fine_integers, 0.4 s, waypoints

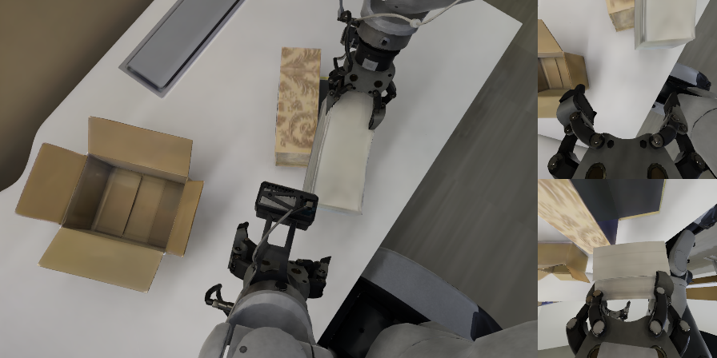R 349 -294 198, -16 44 -88, -93 -36 -2, 71. L 315 -36 255, 17 -42 -89, -93 -36 -1, 120. Camera 335 -21 771, 11 -17 -98, -81 -58 1
34885,-29363,19814,-23130,15717,5666,7117,31491,-3552,25495,23358,-15966,5615,12010

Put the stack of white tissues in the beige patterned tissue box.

34269,-34516,19205,-23074,15721,5628,3043,31152,1414,26532,24119,-14951,5878,12022
